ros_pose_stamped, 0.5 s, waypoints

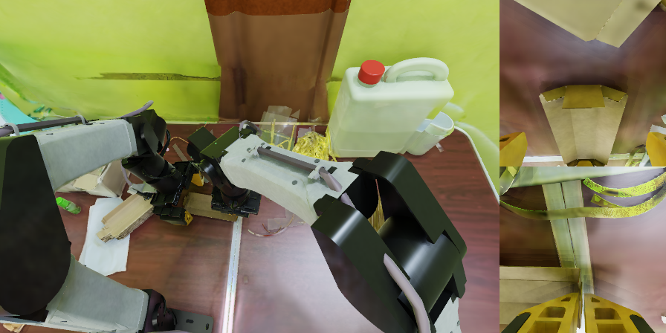R 254 127 18, -1 5 -100, -3 -100 -4, 3. L 258 236 33, -1 -31 -95, 100 -3 -1, 81. Camera 63 30 575, 48 14 -87, 17 -98 -7
right_pose: {position: {x: 0.2542, y: 0.1265, z: 0.0180}, orientation: {x: -1.000, y: 0.015, z: 0.007, w: 0.022}}
right_gripper: {position: 0.0025}
left_pose: {position: {x: 0.2582, y: 0.2360, z: 0.0334}, orientation: {x: 0.708, y: 0.689, z: -0.115, w: 0.108}}
left_gripper: {position: 0.0808}

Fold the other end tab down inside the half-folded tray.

right_pose: {position: {x: 0.2558, y: 0.1285, z: 0.0180}, orientation: {x: -0.999, y: 0.025, z: 0.006, w: 0.021}}
right_gripper: {position: 0.0000}
left_pose: {position: {x: 0.2567, y: 0.2362, z: 0.0175}, orientation: {x: 0.703, y: 0.693, z: -0.117, w: 0.107}}
left_gripper: {position: 0.0821}
